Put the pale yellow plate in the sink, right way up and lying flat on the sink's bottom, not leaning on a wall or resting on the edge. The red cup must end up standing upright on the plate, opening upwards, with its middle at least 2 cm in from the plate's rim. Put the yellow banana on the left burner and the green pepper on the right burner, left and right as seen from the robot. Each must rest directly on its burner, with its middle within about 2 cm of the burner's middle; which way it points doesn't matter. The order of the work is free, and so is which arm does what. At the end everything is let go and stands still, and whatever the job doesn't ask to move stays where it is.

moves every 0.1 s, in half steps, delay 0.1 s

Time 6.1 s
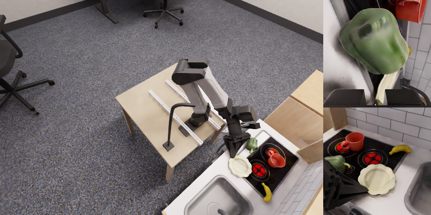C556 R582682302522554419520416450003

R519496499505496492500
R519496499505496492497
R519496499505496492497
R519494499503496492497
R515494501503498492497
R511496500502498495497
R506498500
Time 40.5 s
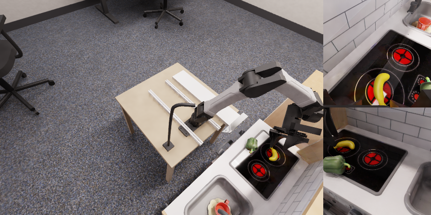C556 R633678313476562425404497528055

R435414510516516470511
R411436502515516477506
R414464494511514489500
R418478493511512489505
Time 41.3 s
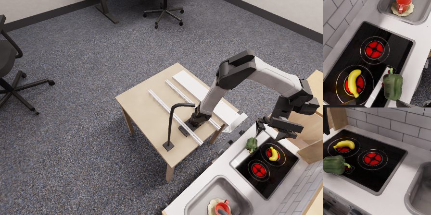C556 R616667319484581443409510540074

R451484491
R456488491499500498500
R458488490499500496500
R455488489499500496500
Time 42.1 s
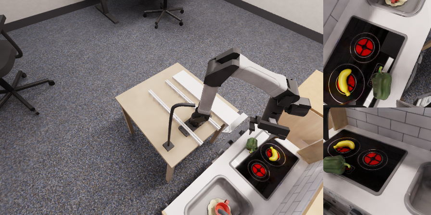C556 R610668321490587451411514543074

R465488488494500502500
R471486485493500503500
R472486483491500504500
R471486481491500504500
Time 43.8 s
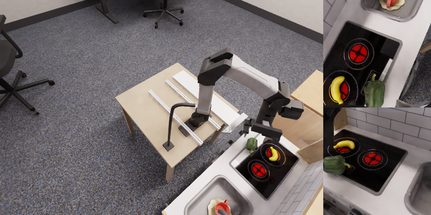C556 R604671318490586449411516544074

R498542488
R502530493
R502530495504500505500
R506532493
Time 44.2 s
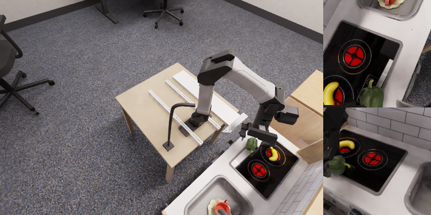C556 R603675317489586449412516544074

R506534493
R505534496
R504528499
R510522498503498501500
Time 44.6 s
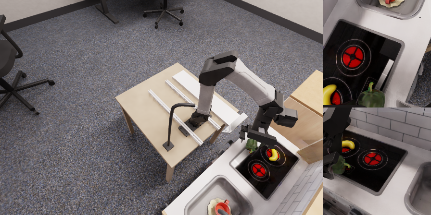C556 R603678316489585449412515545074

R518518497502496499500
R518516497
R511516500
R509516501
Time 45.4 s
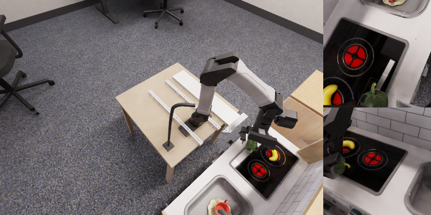C556 R605680315490585449411516543074

R505506502
R505502502
R503500503
hold
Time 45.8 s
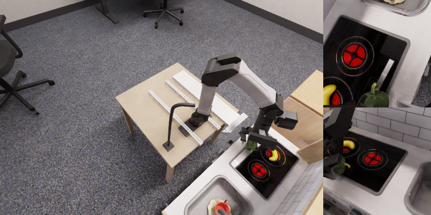C556 R605681315490586450411515543074

hold
hold
R502498499499500498460
R502498499499500498460
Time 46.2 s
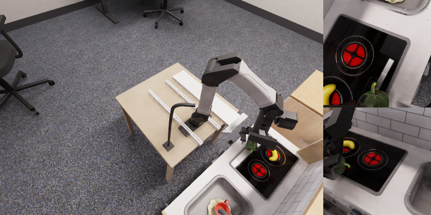C556 R605681315490586450411515543066

R502498499499500498460
R500500500500500500460
R500500500500500500460
R500500500500500500460
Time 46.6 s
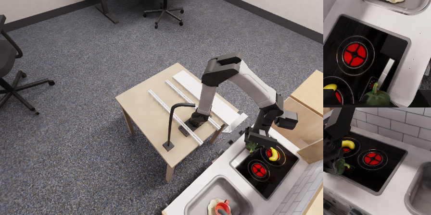C556 R606681315490586450411515543042

R500500500500500500460
R506468498499500496490
R511436496495500493490
R512432465495502493490
R517438432495504491490
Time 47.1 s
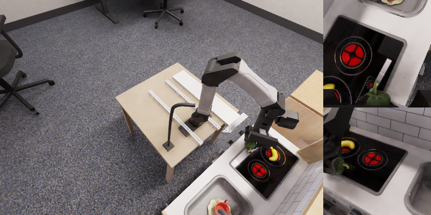C556 R605678315488586451411513543042

R506458438496504495490
R503482435
R507502429
R509504424
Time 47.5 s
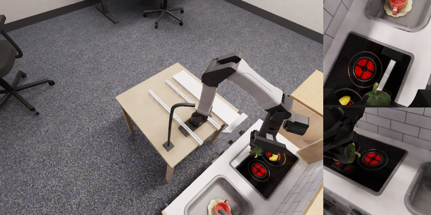C556 R606674305489586450413517546042

R507502429501494502490
R508500437500492500490
R509498441500494500490
R509498450
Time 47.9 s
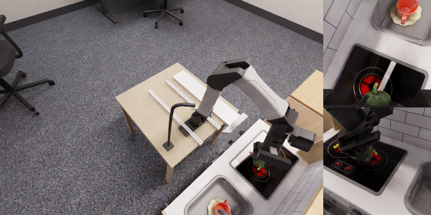C556 R606676294489586450413516546042

R511496462
R510500475
R509504484
R508508488497496499490
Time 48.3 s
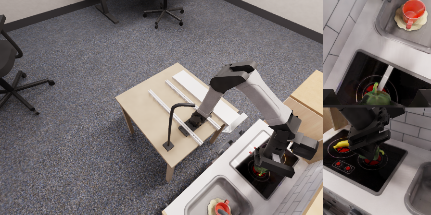C556 R607677289489586450412515545042

R503514492
R499520498
R494528502
R491530505504498505490
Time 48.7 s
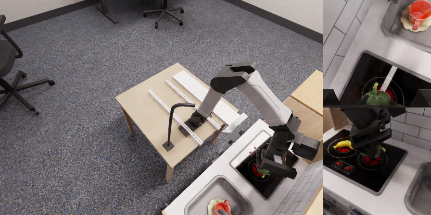C556 R609678288492585448412518543042

R491524505504498505490
R491516504504500505490
R493512503
R494512502
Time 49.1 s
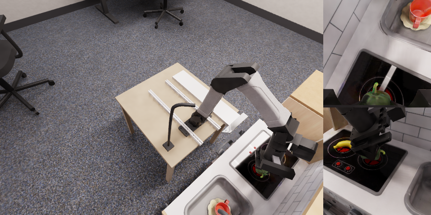C556 R608680288492586449411517543042

R494510502
R494510500
R494508500
R494506500
R496504501
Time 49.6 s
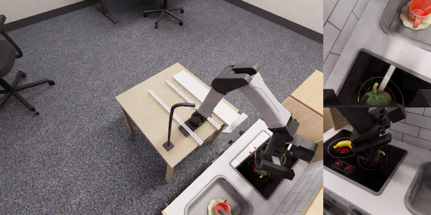C556 R608680288491586449411516543042

R496504501
R496502501
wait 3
R498500501500500500518
R498500501500500500518
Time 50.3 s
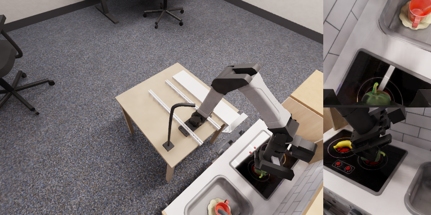C556 R608681288491586450411516543042

R498500501500500500517
hold
hold
hold
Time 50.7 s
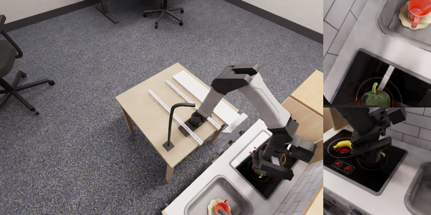C556 R607681288490586450411515543058

hold
hold
R515466511497498497516
R529432525495494493516
R534398532492496490506
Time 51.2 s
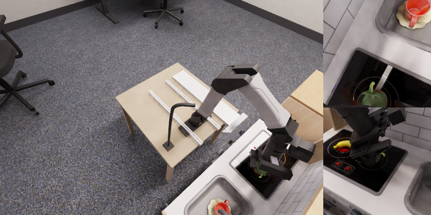C556 R606682290487587453411511544071

R547364529485498482500
R531382514484502480500
R514416497485504482500
R499450492489506489500
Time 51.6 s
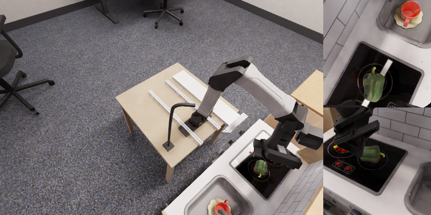C556 R607669296489587452410512541074

R495462493491504493500
R495462493491504493500
R492460490491504493500
R488464492493504494500
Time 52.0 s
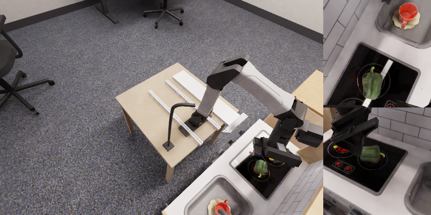C556 R606667297489587452410512542074

R486466490493504494500
R493468492492502495500
R500470494491500493500
R500472496493500494500
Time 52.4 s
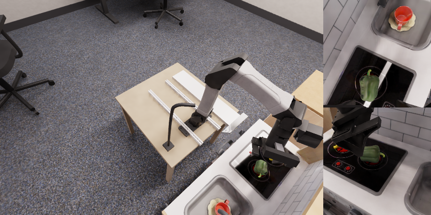C556 R604666296488587452411512544074

R500474496493500494500
R503476497493500494500
R503476497493500494500
R503478497494500496500
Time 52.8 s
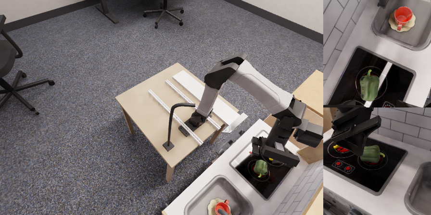C556 R604665296489587452411513544074

R503486497
R503490497
R505492496
R505492496
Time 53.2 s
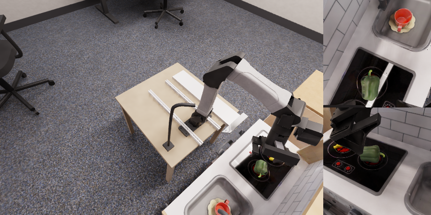C556 R603664296490586451411514544074

R506492498
R504494499
hold
hold
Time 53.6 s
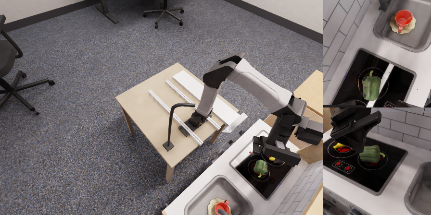C556 R604663296490586450411515544074

hold
hold
hold
hold
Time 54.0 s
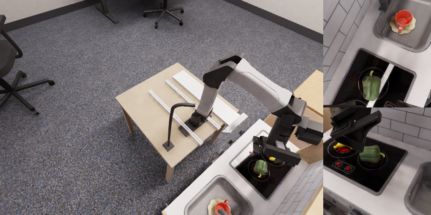C556 R604663296490586450411515544074

hold
hold
hold
hold
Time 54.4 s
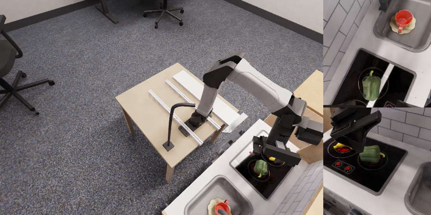C556 R604663296490586450411515544074

hold
hold
hold
hold
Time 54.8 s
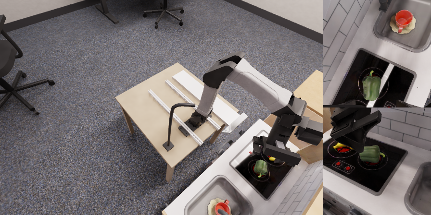C556 R604663296490586450411515544074

done
